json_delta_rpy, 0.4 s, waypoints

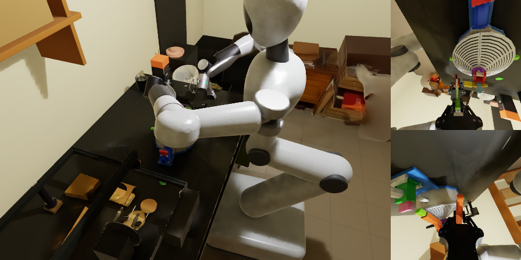R 330 -79 122, -3 75 -66, -95 18 25, 19. L 366 -25 219, -31 -61 -73, 95 -18 -25, 13. Camera 44 879 976, 21 -69 -69, -96 -29 0

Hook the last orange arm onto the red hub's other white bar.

{"right": {"position": {"x": 0.6, "y": 2.0, "z": 4.0}, "rotation": {"roll": 0.6, "pitch": -0.2, "yaw": 0.1}, "grip": 0.00}, "left": {"position": {"x": -8.0, "y": -6.9, "z": -19.5}, "rotation": {"roll": -0.3, "pitch": 0.3, "yaw": -0.1}, "grip": 0.00}}
